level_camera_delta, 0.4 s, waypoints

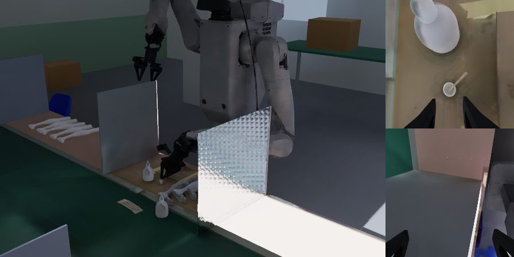R -230 485 2032, -20 95 -24, 63 31 71, 89. L -124 832 1673, -48 85 21, 65 18 74, 29. Camera 868, 0 34 94, 100 0 0

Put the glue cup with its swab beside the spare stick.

L485529506499500500501
